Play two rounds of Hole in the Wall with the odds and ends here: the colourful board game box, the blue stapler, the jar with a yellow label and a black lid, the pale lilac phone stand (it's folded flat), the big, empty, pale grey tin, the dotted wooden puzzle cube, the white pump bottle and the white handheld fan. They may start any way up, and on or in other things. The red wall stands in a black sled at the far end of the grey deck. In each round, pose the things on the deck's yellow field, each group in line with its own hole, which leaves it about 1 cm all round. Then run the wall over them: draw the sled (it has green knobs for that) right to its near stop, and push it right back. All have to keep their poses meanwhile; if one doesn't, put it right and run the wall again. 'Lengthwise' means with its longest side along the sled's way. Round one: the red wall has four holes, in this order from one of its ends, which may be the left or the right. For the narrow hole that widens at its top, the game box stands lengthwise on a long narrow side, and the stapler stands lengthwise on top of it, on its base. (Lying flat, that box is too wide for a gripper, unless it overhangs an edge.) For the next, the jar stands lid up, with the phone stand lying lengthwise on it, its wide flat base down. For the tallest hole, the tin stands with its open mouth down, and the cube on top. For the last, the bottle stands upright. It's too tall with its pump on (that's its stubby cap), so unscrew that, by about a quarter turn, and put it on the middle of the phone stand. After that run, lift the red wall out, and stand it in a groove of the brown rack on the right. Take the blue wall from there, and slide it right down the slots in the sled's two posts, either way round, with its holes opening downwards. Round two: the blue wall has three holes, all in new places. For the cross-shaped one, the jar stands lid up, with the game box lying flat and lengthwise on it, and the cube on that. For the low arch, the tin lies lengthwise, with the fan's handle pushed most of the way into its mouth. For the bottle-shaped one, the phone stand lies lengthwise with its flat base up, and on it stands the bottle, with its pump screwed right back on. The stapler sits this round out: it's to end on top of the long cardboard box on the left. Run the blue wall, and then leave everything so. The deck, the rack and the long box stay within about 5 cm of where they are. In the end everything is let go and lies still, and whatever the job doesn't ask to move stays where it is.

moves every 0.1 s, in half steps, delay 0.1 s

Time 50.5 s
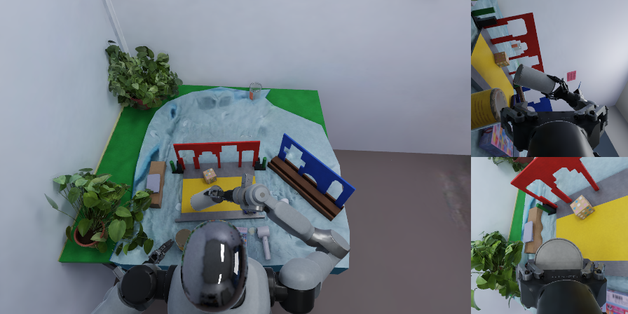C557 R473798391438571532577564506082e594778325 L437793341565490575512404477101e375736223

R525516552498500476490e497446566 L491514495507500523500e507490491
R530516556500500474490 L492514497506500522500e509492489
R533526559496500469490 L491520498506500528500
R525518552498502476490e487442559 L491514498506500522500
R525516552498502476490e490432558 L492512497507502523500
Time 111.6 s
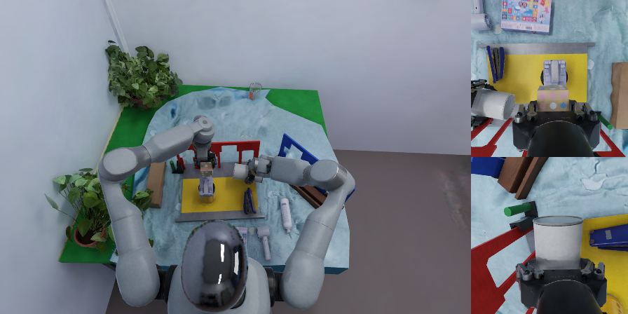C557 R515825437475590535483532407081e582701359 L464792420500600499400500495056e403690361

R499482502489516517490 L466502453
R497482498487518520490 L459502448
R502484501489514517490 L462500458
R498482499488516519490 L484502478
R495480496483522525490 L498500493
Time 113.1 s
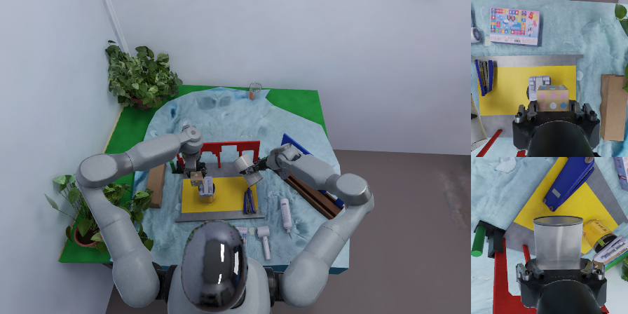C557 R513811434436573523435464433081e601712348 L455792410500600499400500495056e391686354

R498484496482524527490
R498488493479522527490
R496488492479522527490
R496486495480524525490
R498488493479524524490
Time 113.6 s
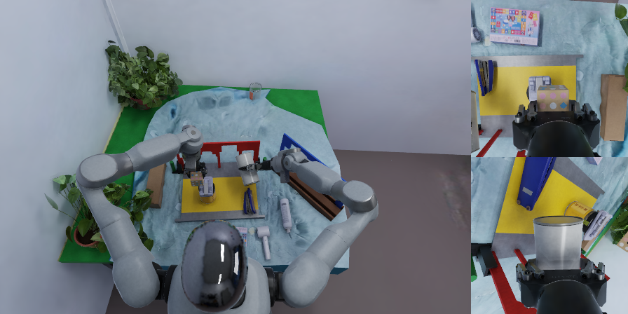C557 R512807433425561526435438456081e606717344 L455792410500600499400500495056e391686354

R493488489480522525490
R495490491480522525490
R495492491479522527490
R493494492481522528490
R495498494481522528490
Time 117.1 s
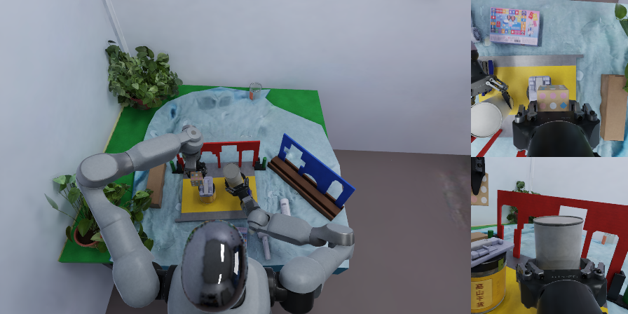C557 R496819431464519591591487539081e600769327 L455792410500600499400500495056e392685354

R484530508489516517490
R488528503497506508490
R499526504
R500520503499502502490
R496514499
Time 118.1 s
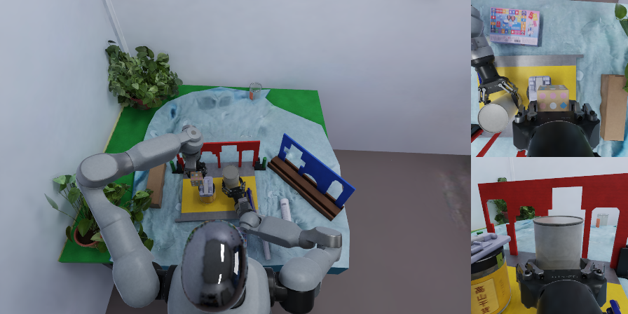C557 R493829433471522593595500530081e592777327 L455792410500600499400500495056e392685354

R498506499
hold
R498502499499500502521
R498502499499500502521
R498502499500500500519
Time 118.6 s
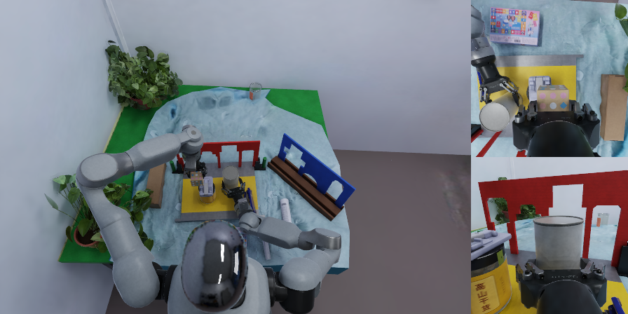C557 R493830433471522593595500530082e592779326 L455792410500600499400500495056e392685354

R498500499500500500507
hold
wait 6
R502498491
R505496481
R515490458
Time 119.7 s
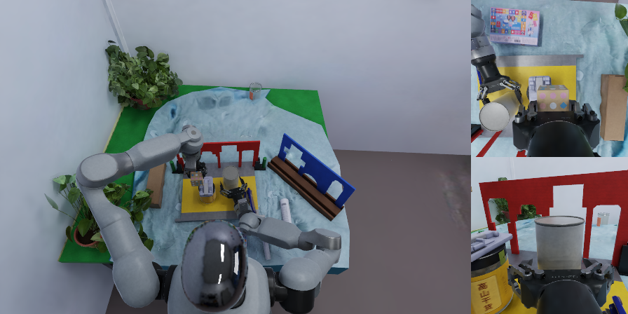C557 R493829432470522593595501530101e592779325 L455792410500600499400500495056e392685354

R524488440
R524486427
R522484426e536496450
R514490450e522502462
R515496458498494496500 L526502512
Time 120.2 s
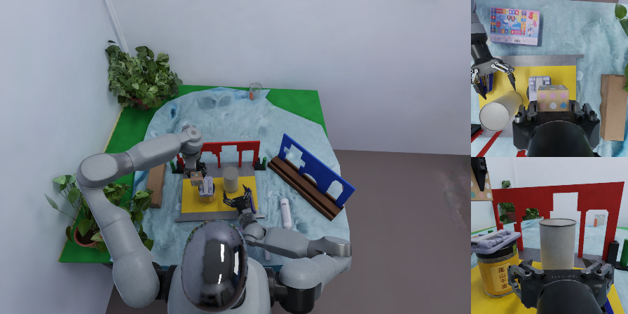C557 R498826417470522593595501530101e600776318 L455792410500600499400500495056e393685354

R517494458499486492500 L553506523
R515502461496480489500 L570506531
R511504473497478488500 L566506536
R509502482497478488500 L565506537
R509502489499486492500 L540504526
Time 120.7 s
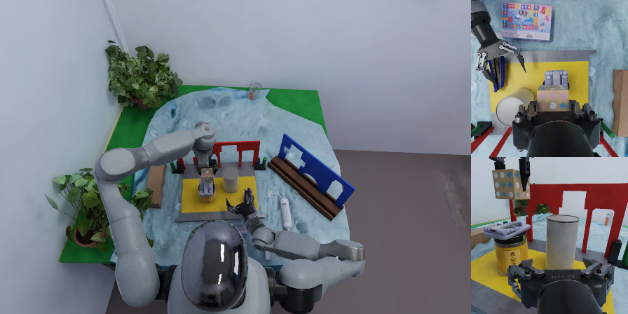C557 R500826409461527588591496542101e608771313 L467794414500600499400500496056e403686360

R509502489499486492500 L542502525
R506506482497480490500 L552504530
R513504483497480488500e528468484 L571506532
R510502490499488492500e515484487 L540504523e535526517
R509500489498486493500 L539504525e533530516
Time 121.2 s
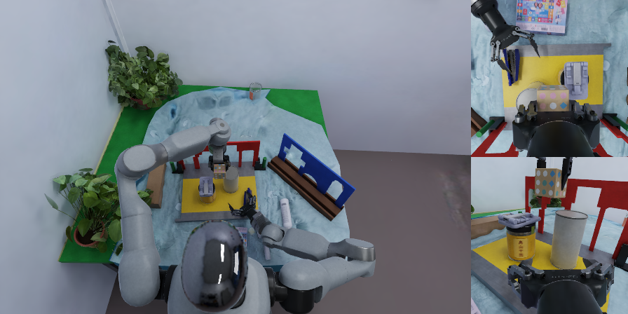C557 R501827405449533579581489557101e615763311 L482795421500600499400500496056e418690366

R508506481496480489500 L552508530
R515504484498480486500 L568508533
R512506479497474485500 L544522524
R512508471495468484500 L519538518
R520506475496468482500 L504540508
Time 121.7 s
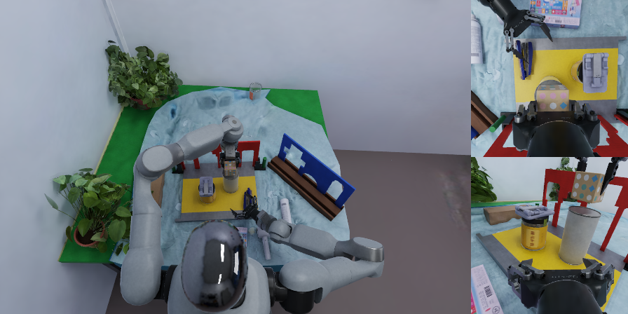C557 R502829399438541566567484573101e619756310 L494799427500600499400500496056e429696369

R520508475496468482500 L502532501e497534508
R520510475496468482500 L499516502e494526505
R518510476496468482500e508480499 L501508498
R520510475495468481500e506484499 L500500500500498500522
R520508478496470482500 L500500500500498500522
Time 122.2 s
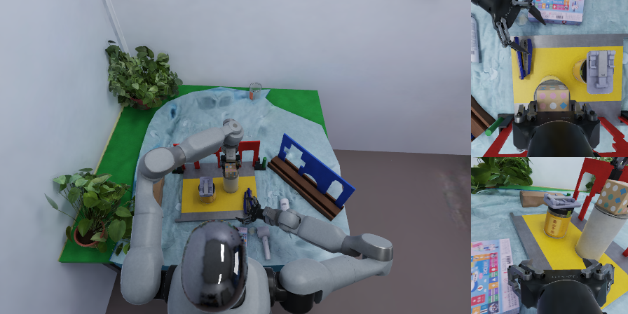C557 R504831390428554543538480590101e622748310 L494804427500600499400500495056e430701371

R519506479496470482500 L500502500500498500520
R518508476496468482500 L500502500500500500506
R516508477496468482500
R514508475496468482500
R514508475496468482500
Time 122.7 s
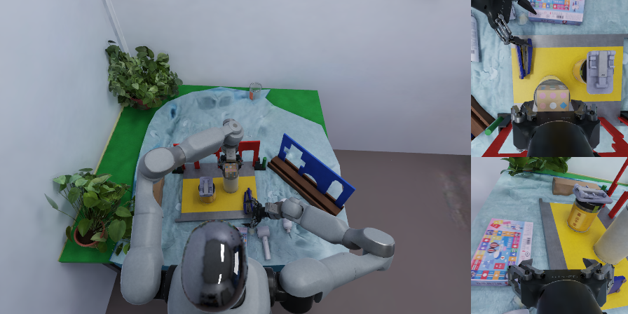C557 R508833382428567519507480598101e622745314 L494804428500600499400500495077e430702371

R514510475495468481500
R512508474495466481500
R512508474495466484500e483504532
R514508475495468484500e481506531
R511508476495468484500
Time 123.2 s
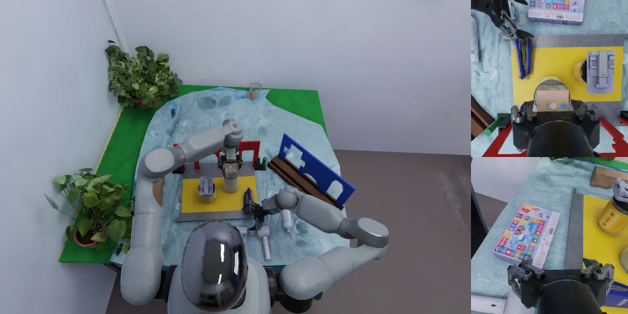C557 R511836374438578495475487596101e618743323 L494804427500600499400500495077e430702371

R510506477497470485500
R509506482498474486500 Le496510502
R509506485497480488500 Le496510502
R503502492498488493500
R505504494498490496500
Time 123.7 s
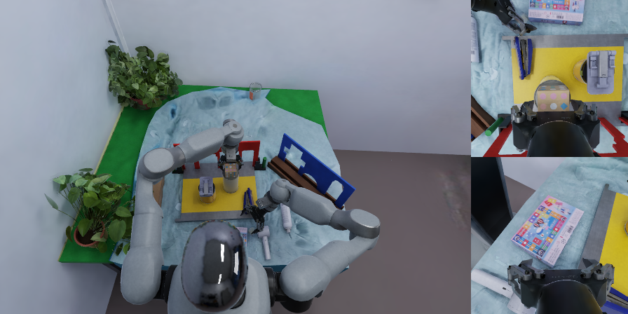C557 R513837368450584479453494588101e613743330 L494804427500600499400500495077e429703371

R509504492498490493500
R507504491499488492500
R507504491499488492500
R507504491498488493500
R505502494498490496500
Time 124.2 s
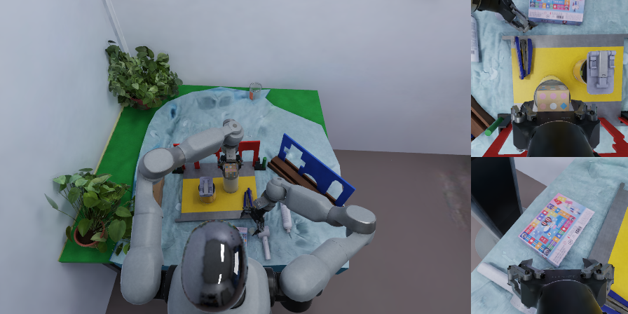C557 R514838366457586473445498583101e611743334 L494804427500600499400500495077e429703371

R504502498
R504502501
R504502501
R504500501
R504500501
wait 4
L500486500
L500474500
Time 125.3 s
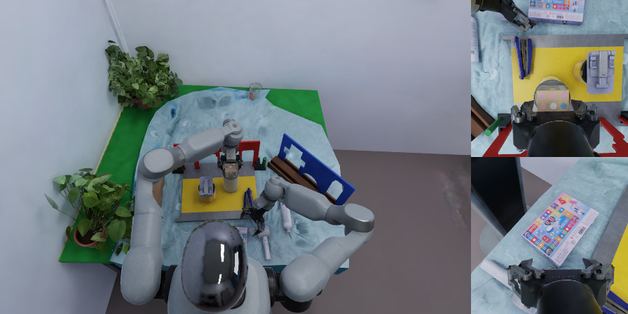C557 R514838365459587471442499581101e610742335 L494804427500600499400500495077e429702371

L502448501
L503432500
L503446502
R495512496 L502458494503500492491
R489524491 L498458483503498482491
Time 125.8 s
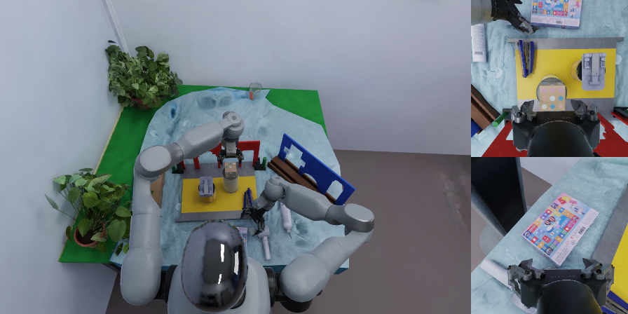C557 R515838365459587472442499581101e610743335 L494792427501600499400501494076e426697369

R476546482500498500500 L497462475505496474493
R467560474 L498480463506496469500
R473546476498496499500 L500494464504500478500
R474524475 L499494456506498476500
R467510477 L501490450507496468500
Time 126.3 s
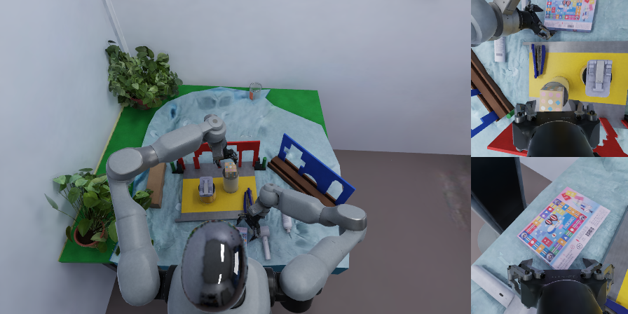C557 R510848361460587471440500580101e606748337 L493786422522597505403523490068e405695364

R457504464499494502500 L487514439507494465500
R453500456499492502500 L491538430505496464500
R452498458500492503500e484524505 L492556425504496468500
R456500459500492503500e482526504 L490558431504494472500
R465498467499494502500 L498546440502498478500
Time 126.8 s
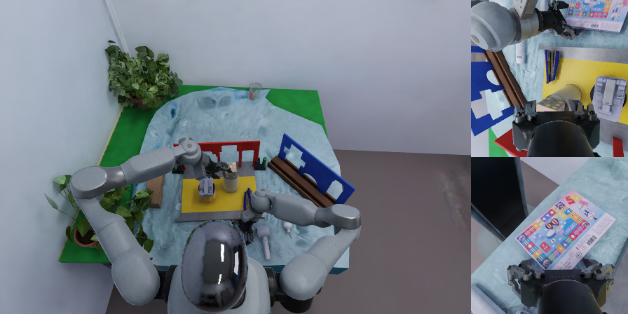C557 R501849354462587470437499578101e603751339 L490792411550585515415552486068e379704351

R465496470499494502500 L493546441502496478500e442556450
R462498468499494502500 L491544443505494474500e438560439
R465498467499494502500 L490544441503494477500
R467500467499494502500 L492542438502494478500
R466500469500494500500 L492540438506494476500
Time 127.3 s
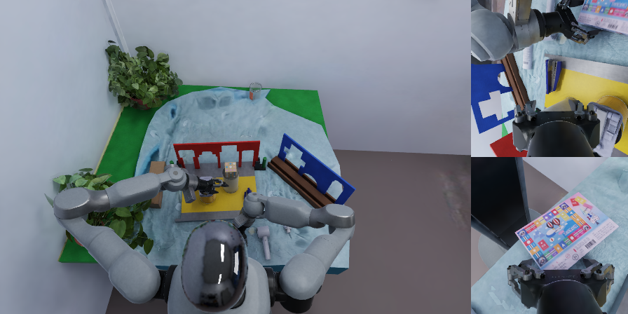C557 R494849348463587468434499575101e599754341 L487803400565573523429569485068e364717337

R465500467499494502500 L486546436503492477500
R468498470499494502500 L489542433503492477500
R474500475500496500500 L486540433504492478500
R473498476499494502500 L484542432503492480500
R477498477 L483538434504492478500
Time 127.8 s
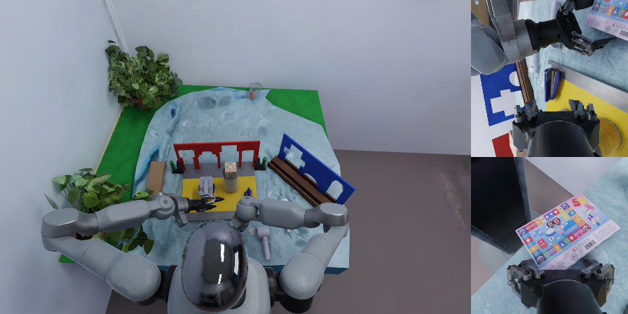C557 R488849342465587466431500572101e595756344 L483812386576556532446582484068e356724323

R480498480e488516499 L480536431504490478500
R482500481500498500500e490516497 L477538429503490480500e486524453
R484498485 L490522454501494488500e492518471
R492494494 L482518458503494490500
R500492503 L477510452508492483500
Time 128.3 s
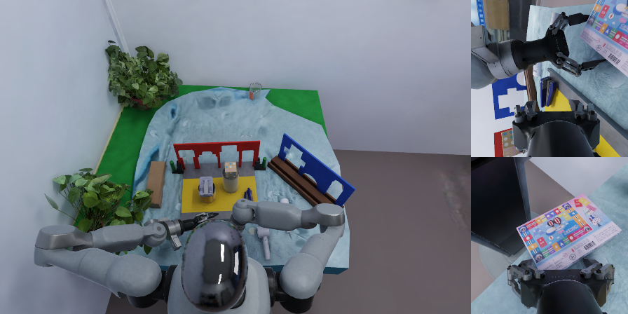C557 R484849339465587466429500571101e593758344 L479820373581544539459590484068e352729313

R504490505 L464528429503490482500
R504492505 L479520456503494490500
R507484511 L476518456502494491500
R512472514 L472508448507492488500
R517466521 L461520429505490486500
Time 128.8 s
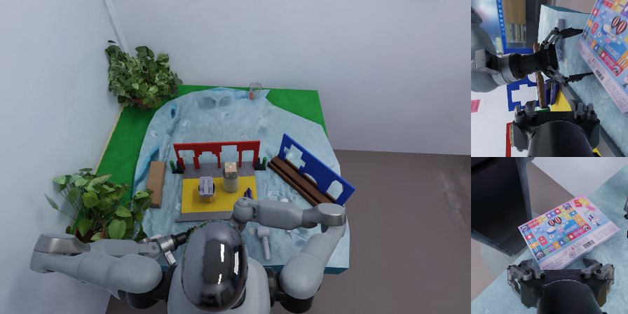C557 R486847340465587465429500570101e594757344 L473822361583528549474596489068e351731309

R510478513 L476514456502494491500
R510472513 L483514454501496493500
R512458514 L483502444506494489500
R516450525 L476512423504492488500
R509466515 L485508451502496494500e501522488
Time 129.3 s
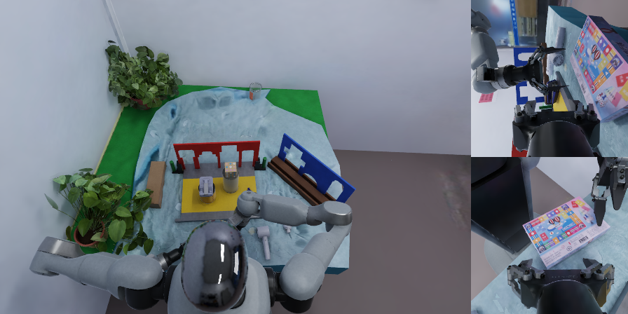C557 R490840344465587465429500570101e597753344 L467823350582519555483598492068e351734307

R502486507 L490506451502496494500e501520483
R498496499 L486494443505492491500
L484500422503492490500
L490500451502496494500
L487504452501496496500
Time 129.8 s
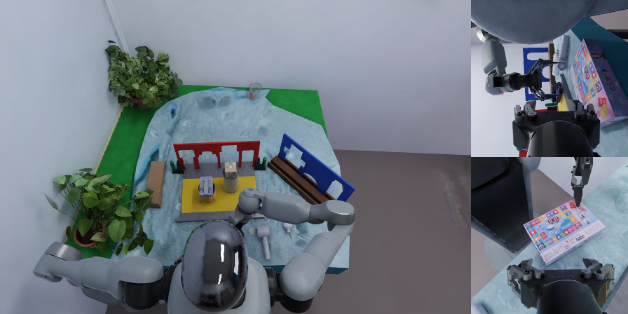C557 R491836346465587465429500570101e598750344 L462823334579510560491599495068e352741304

L478500443503494492500
L478506424502492491500e504536465
L486506453501496496500e500522464
L483516459501496498500
L476524453505492496500
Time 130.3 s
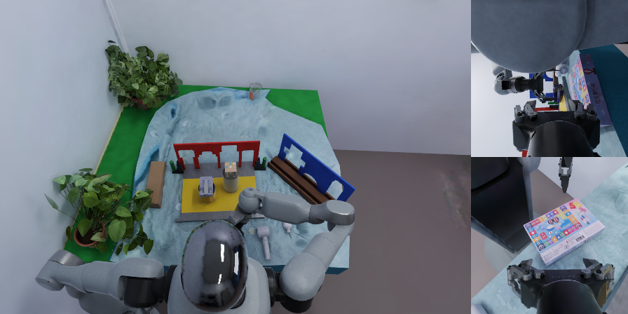C557 R491836346465587465429499570101e598750344 L458823321576504565496600498068e353748299

L471534432502492497500
L483524459e503520460
L486532466e504518452
L480542464501494498500
L480552454501494498500
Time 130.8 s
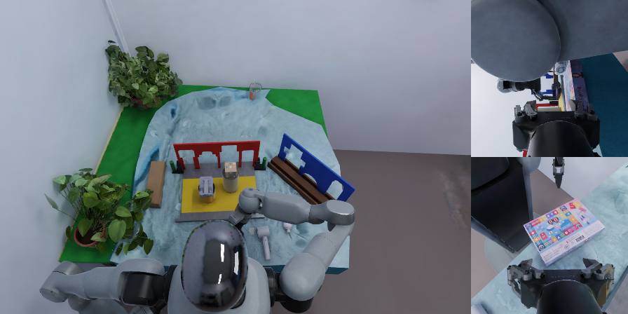C557 R491836346465587465429499570101e598750344 L452830310573501568499600500068e355755291

Re499490504 L489536466
Re498490506 L490534477
L495532481498498499500
L498530480e512516451
L495524484e510510457
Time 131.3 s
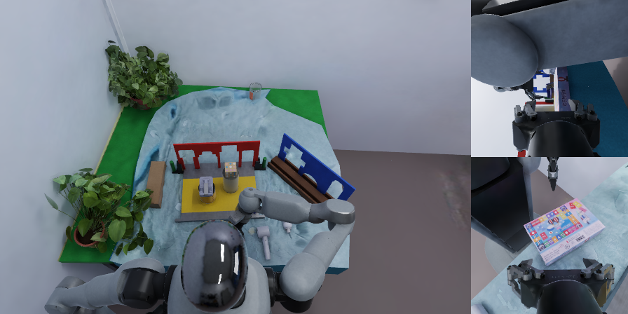C557 R491836346465587465429500571101e598749344 L450839303571500570500600500068e358762280

L494522488500496500500
L497518490
L500514490
L499510492
L501510493e505498464
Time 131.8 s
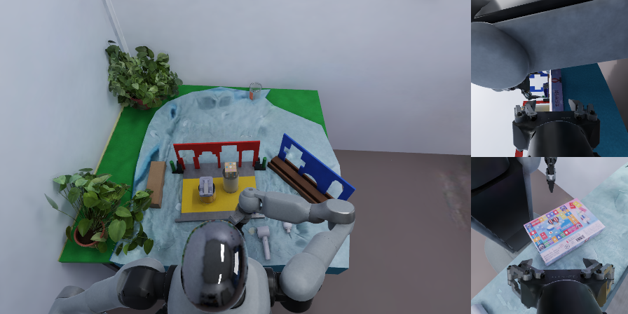C557 R491836346465587465429500571101e598749344 L449843300570500571499600500068e360764273

L501510493e506498459
L496512495
L500506497
hold
hold
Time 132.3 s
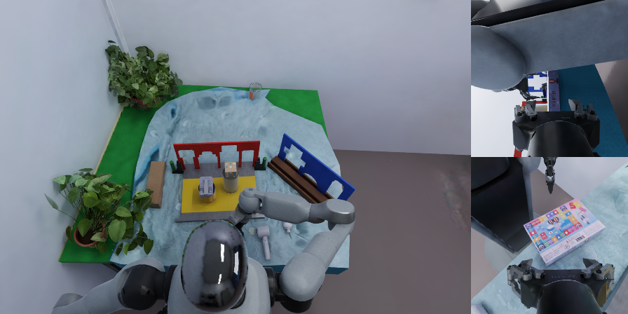C557 R491836346465587465429500571101e598749344 L449845299570501571499600500068e361764268

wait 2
R513500515 L514502511498508499500
R527500531 L526504522498516499500
R544502547 L532504540503522500500
R548502552 L535504540503524500500e491492521
R543502549 L532502537500522500500e492492514
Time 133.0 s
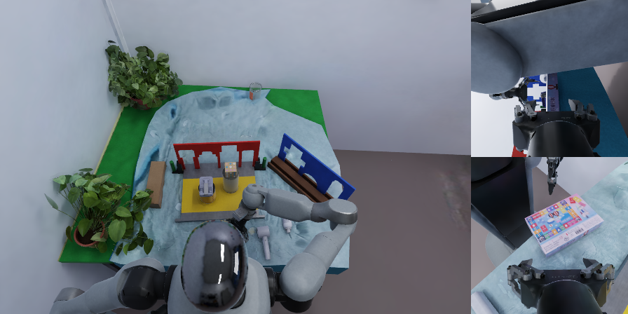C557 R496836351465587465428499570101e600748344 L455847303579500562500600500068e360764273

R527500531 L513500525500510500500
R520500523 L511500519501508498500
R521500522 L517502518500512500500
R523500526 L517504521502512501500
R521500522 L512500517500508500500
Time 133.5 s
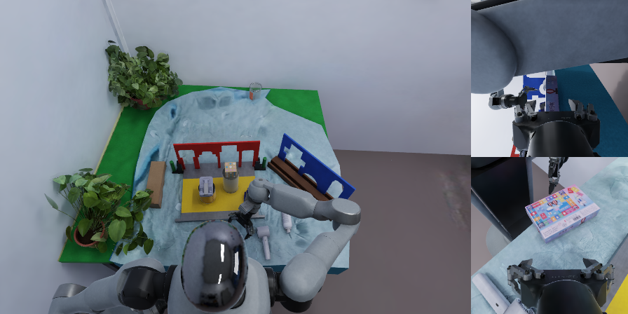C557 R501836357465587465428499570101e602746343 L460847308585500552500600499068e359763276

R517500518e505482504 L510500510500506500500
R515500514e504480505 L508500509500506500500
R515502514 L505502509500506500500
R513502513 L505500509500506500500
R513502513 L507502508e500500497
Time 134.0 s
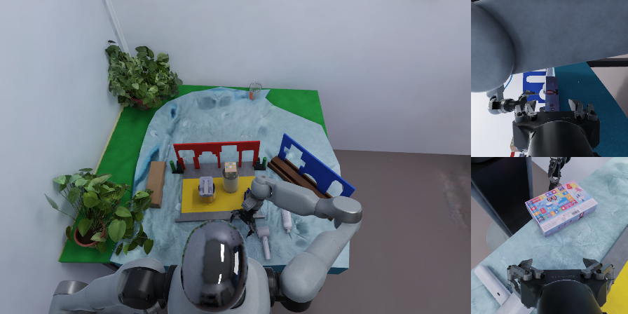C557 R504836361465587465429499570101e602743344 L462848311588500547500600499068e359763278

R514500511 L507500508500504500500e501500496
R509500507 L504500505
R506500505
R504500501e500490503
R504500501
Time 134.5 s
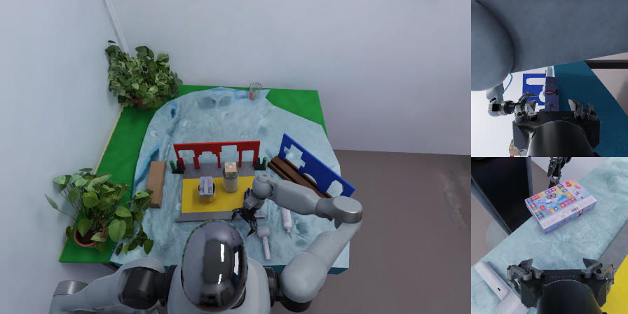C557 R506836363465587465429499570101e602743344 L463848312589500545500600499068e359763278

R504502501
hold
hold
R504490505502494497480 L527500514
R503478510506486492480 L555500527
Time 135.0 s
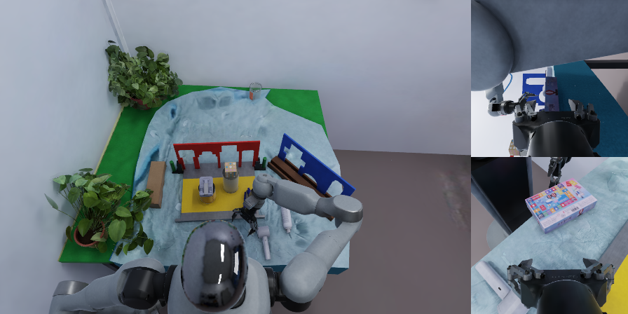C557 R506836363465587465429500570099e602741345 L464848312590501545499600499068e359764278

R500478510506488495485 L550492524
R499474517508482493500 L547492524
R509468525510474487500e467452540 L555500527
R500468526510480490500e468448538 L549494525
R507472533510478487500 L537494518
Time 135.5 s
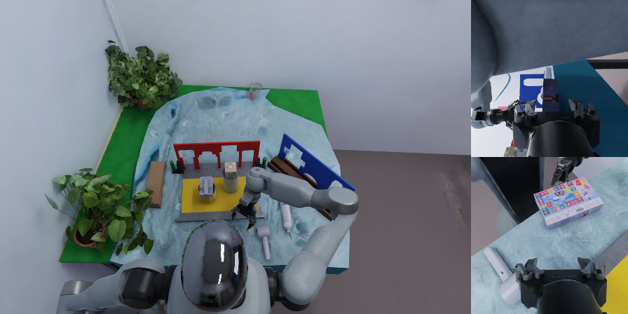C557 R507830366476591466419501559082e598736350 L475849318590501545499600499068e362768279

R514474541509472485500 L532500517
R507472556515468484500 L526494512501502498460
R509478560515468484500e441436540 L509494505501502498460
R510484559513468483500e435432538 L499500502500500500460
R514486567516468482500 L499500502500500500461
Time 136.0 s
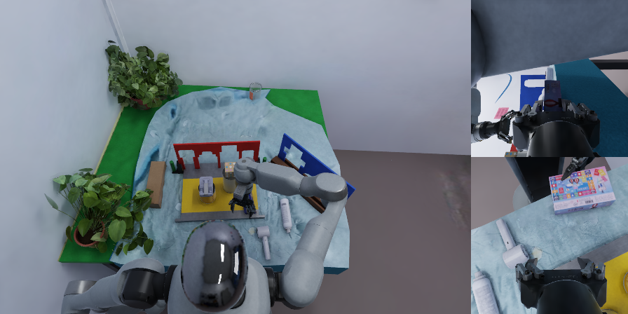C557 R509823377497596473406507535082e585723359 L482848321590500544500600499036e364771280

R515494565516468482500 L500500500500500500468
R512498560513470483500e437456522 L500500500500500500468
R512504560513470483500e433454521 L500500500500500500468
R515506565515468481500
R515514559513468483500
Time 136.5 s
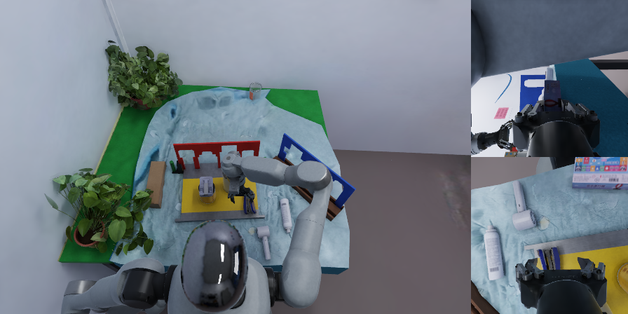C557 R512823393517598488402518508082e570713366 L482848321590500544500600499032e364770280

R510520553512468484500
R507532546512468484500e449496511 L499494502496500502490
R506544538513468483500e449504511 L500490503490500503490
R507526521509482489500 L501476506478500506490
R502510501 L504466505469500507490
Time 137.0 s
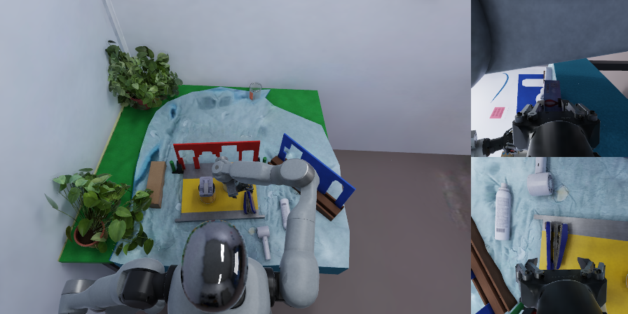C557 R514829405532595506407532484082e559712368 L482847321590504544498600494032e362767281

L505454509467500507490
L507448511465500506490
L509444512469500504490
L511446511476500504490
L511450511480500502490
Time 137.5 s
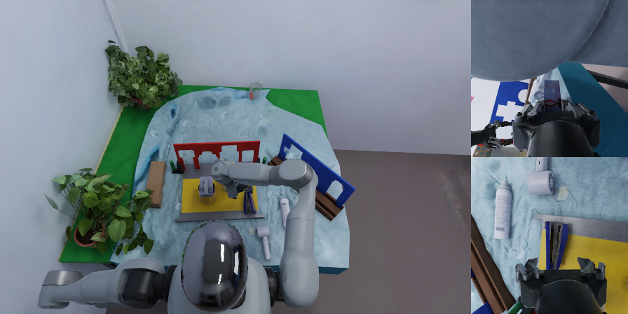C557 R514830405532594507407533483082e558713369 L481838324588524540491593465032e353752285

L509466507490500500490
Re493492499 L508472506493500499490
Re493492499 L506478505490500500490
L504474508490500500490
L505478506492500501490
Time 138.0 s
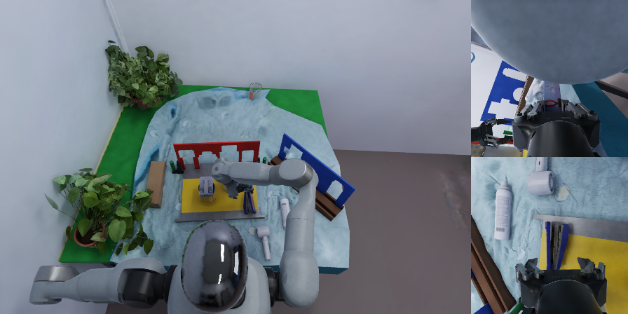C557 R514830405532594506407533484082e558712369 L482833325588530537489589455032e351745287

L504480505494500501490
L506480505494500501490
L505482504493502499490
L506482505494502501490
L504488505
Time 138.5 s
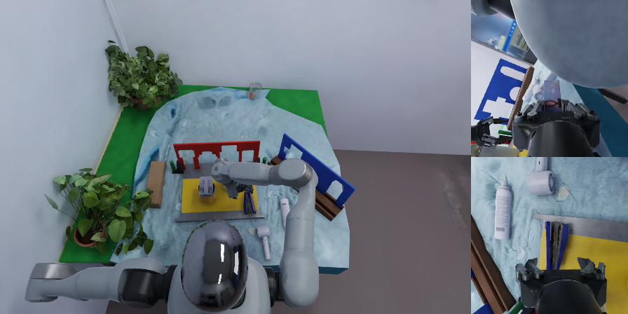C557 R514830405532594506407533484082e557712369 L483829326588534535488585449032e350740288

L503490502
L500496503
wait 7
R500500510 L501498508502490497490
R498500522 L499498517505480496490
R499500517 L491498521502470497490
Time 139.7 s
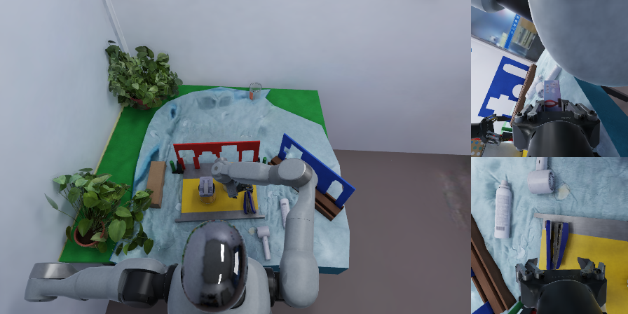C557 R514830407532594507407533484082e557712369 L483827329586533539490586450032e350740288

R501502506 L481492528501464496490
L470480532502462494490
L463474535501462493490
L457472535499464492490
L455470539499464492490
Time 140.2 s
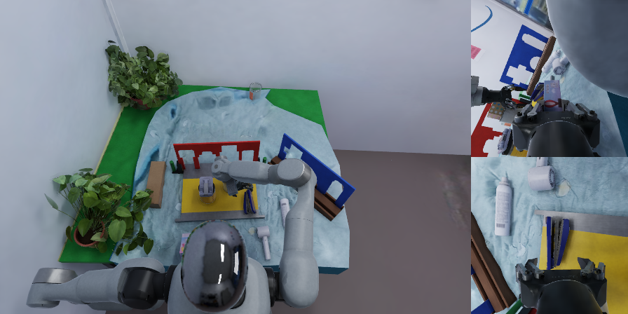C557 R514830408532594507407533484082e556712369 L475823338570528566511587451032e351744285

L473482522499478494490
L473482522499478492490
L457478535499470489490
L469484527499478492490
L471484528499480492490
